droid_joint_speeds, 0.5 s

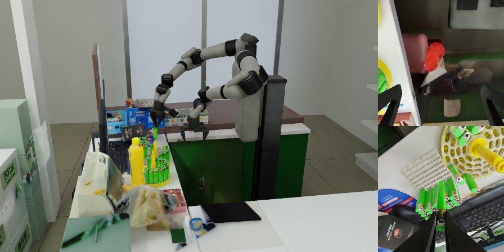R joints -74 23 -78 -87 -23 -5 -69, 477 1 184, 15 -2 -99, 45 89 5, 9. L joints -53 73 -75 -141 -7 59 -58, 296 185 154, -3 1 -100, -100 -1 3, 89. Camera 501 1795 830, -10 -93 -34, -99 11 0

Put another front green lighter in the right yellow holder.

[0.15, -0.29, 0.07, 0.47, -0.36, -0.77, 0.12, 0.98, 0.00, 0.00, 0.00, 0.00, 0.00, 0.00, 0.00, 0.01]
